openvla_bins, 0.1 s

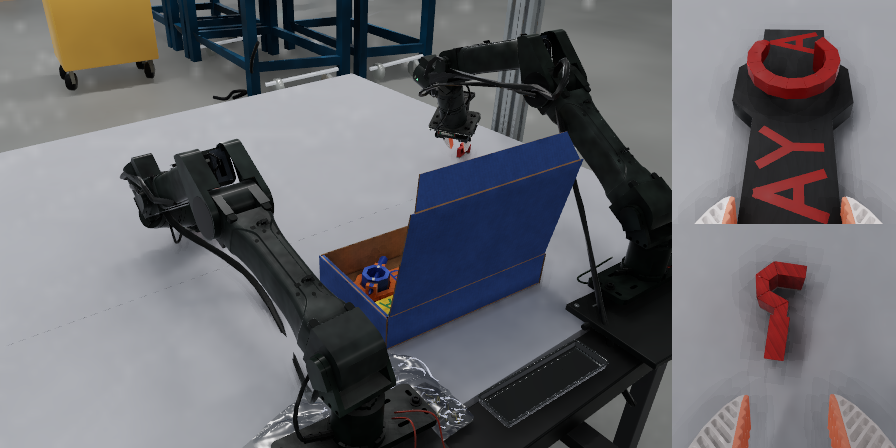R 288 -186 1444, 27 55 80, 86 24 -45, 32. L -235 -27 1238, 47 -3 88, 86 26 -44, 41. Camera 625, 0 -86 -51

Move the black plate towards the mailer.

128 128 128 128 128 128 88 127 127 129 128 127 127 86
